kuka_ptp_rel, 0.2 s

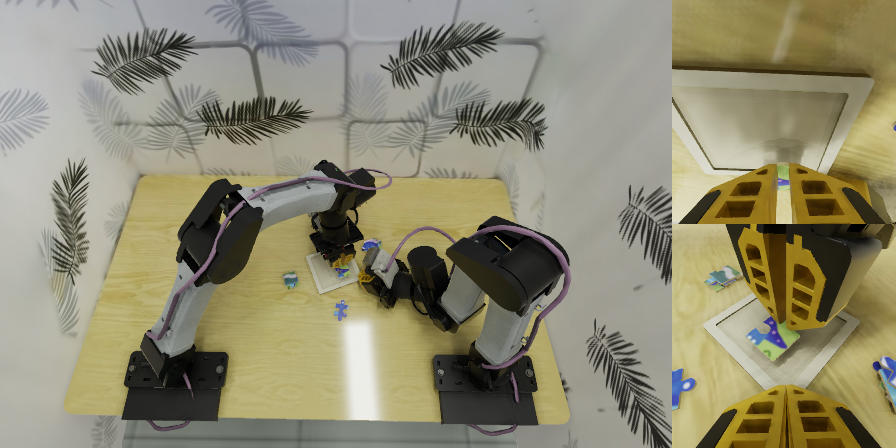R joints 36 105 8 66 -25 -15, 206 -72 15, 37 80 -48, 91 -42 0, 0. L joints -48 129 99 -66 16 -73, 237 -18 31, -28 -10 -95, 43 -90 -3, 7. Camera -123 -16 866, 48 1 -88, 1 -100 0

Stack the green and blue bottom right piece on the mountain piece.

R: PTP_REL {A1 0.11, A2 0.00, A3 -0.11, A4 0.14, A5 0.09, A6 0.07}
L: PTP_REL {A1 1.86, A2 -5.04, A3 -6.80, A4 1.01, A5 -0.23, A6 1.93}
L: GRIP(2.6)
